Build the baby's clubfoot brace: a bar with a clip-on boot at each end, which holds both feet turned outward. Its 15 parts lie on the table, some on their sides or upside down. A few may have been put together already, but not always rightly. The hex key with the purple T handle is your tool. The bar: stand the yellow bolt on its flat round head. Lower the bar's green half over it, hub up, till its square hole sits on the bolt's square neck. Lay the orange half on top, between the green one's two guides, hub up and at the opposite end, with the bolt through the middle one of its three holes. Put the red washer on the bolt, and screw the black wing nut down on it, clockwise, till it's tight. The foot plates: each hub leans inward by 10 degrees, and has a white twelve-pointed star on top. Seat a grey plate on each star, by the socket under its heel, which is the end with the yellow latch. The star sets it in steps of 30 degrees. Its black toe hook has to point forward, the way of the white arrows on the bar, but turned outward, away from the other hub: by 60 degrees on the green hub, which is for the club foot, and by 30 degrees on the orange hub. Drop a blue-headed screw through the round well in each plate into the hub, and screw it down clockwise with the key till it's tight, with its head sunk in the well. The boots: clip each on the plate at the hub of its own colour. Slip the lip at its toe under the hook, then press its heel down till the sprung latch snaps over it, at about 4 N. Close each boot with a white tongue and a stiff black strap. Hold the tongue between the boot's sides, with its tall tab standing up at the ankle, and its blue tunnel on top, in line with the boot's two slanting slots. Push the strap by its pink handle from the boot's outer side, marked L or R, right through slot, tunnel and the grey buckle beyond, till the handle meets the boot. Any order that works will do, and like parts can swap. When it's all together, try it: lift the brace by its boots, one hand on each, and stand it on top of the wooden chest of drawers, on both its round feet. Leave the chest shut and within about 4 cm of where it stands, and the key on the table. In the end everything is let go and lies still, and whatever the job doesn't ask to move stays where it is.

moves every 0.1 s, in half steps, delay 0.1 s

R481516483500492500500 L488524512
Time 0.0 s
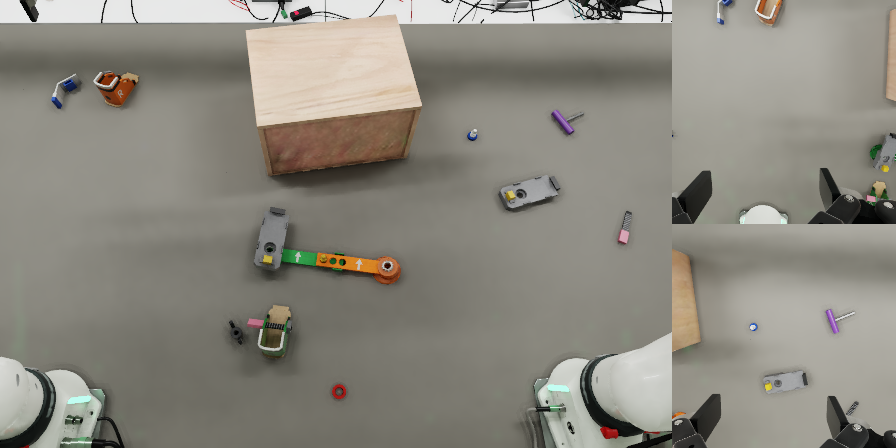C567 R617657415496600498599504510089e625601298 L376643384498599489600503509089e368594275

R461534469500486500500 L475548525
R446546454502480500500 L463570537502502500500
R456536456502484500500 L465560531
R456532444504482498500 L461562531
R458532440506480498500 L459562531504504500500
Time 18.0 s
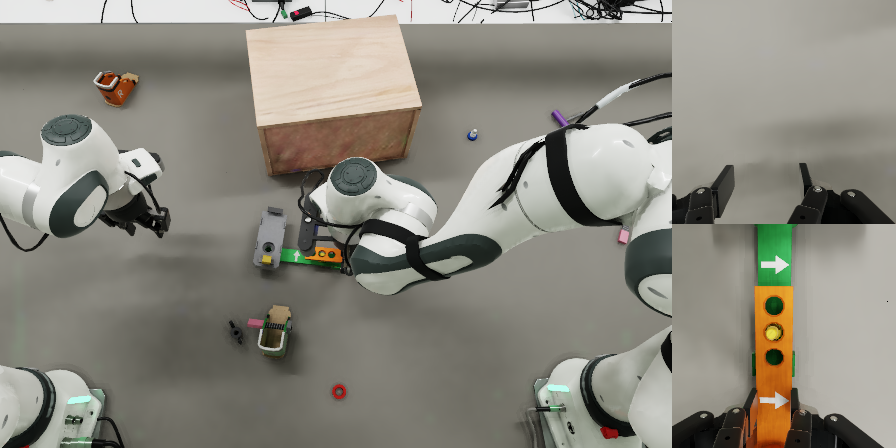C567 R510751332502600500509500600030e591609293 L404744338500600494599499485058e372593267

L559470466512562498500
L559470466512560498500
L563470466512560498500
L565468466512560496500
L565470466512562496500
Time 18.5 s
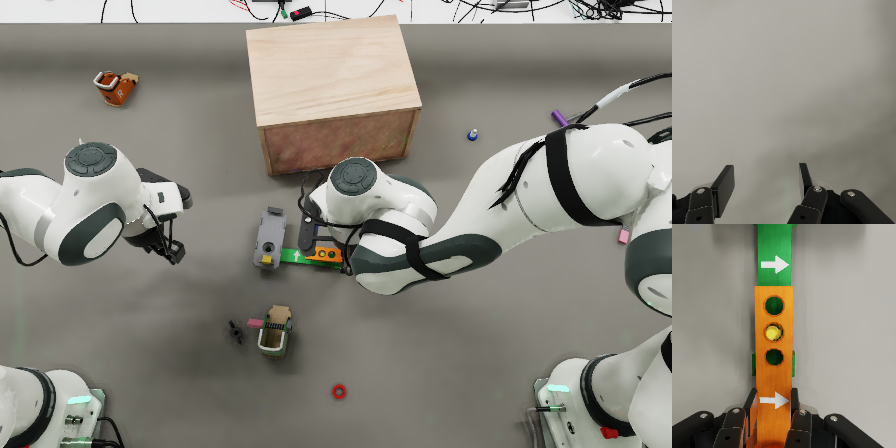C567 R510751332502600500509500600030e591609293 L414743326499600495587499451058e372592261

L567470464510560494500
L567470464510560494500
L571470462510560494500
L573470461510560492500
L575470461508558492500
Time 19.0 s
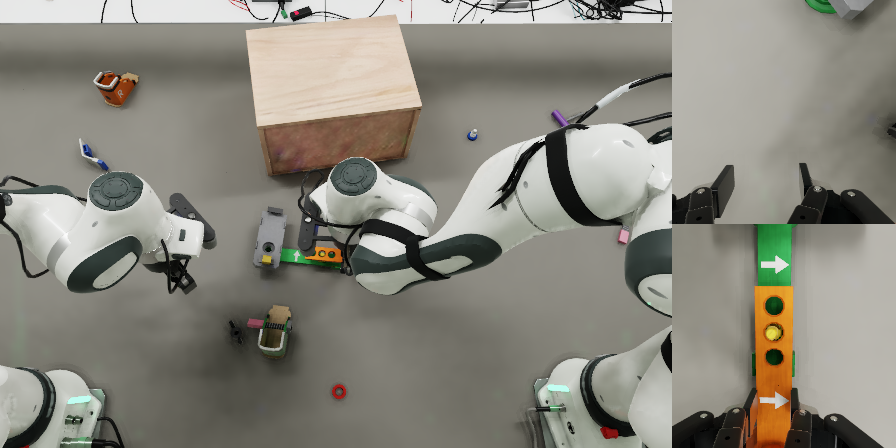C567 R510751332502600500509500600030e591609293 L424743314497600496564499423058e372592258

L578472459508558492500
L578472459506558492500
L580472457506558492500
L580472457506558492500
L582472457506558490500
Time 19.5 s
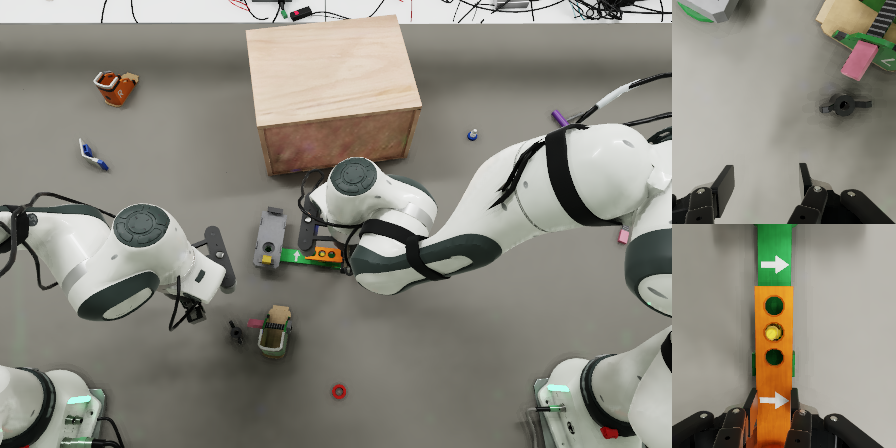C567 R510751332502600500509500600030e591609293 L434743302496600497533498406058e372592255

L567472476506542490500
L567478482504538490500
L565482486504538492500
L567486486504538492500
L560488494504528492500
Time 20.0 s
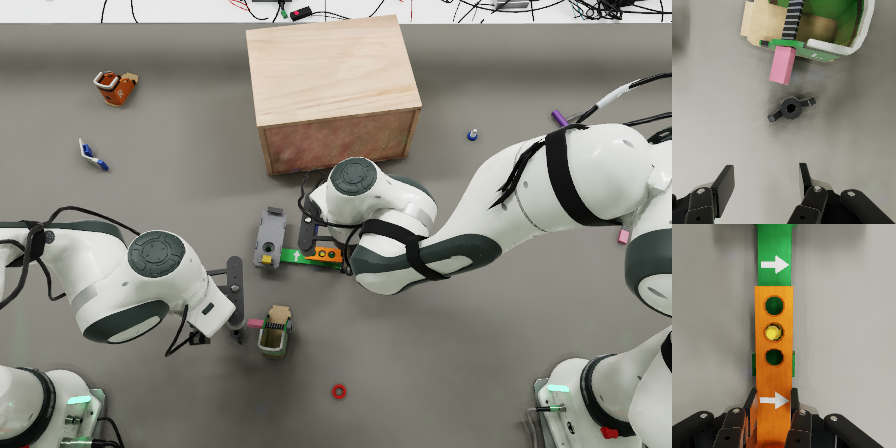C567 R510751332502600500509500600030e591609293 L440743294497600498509498400058e373592254

L558494496504524492500
L556498500502522492500
L556502500502522494500
L554502500502520494500
L556502502502520494500
